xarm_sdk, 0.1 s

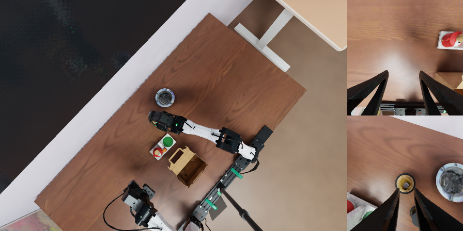R 528 -47 81, 49 20 -85, 36 -93 0, 29. L 328 283 183, 24 0 -97, -1 -100 -1, 60. Camera 358 -5 1345, 10 -9 -99, -75 -66 -1
right.set_servo_cartesian([527.7, -46.5, 81.5, -179.8, -32.0, 21.3])
right.set_gripper_position(260)
left.set_servo_cartesian([327.6, 282.6, 182.6, -179.6, -14.1, -0.9])
left.set_gripper_position(534)

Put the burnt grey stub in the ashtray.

right.set_servo_cartesian([532.8, -44.9, 73.4, -179.9, -32.1, 21.9])
right.set_gripper_position(251)
left.set_servo_cartesian([327.8, 282.7, 182.7, -179.6, -14.0, -0.8])
left.set_gripper_position(535)
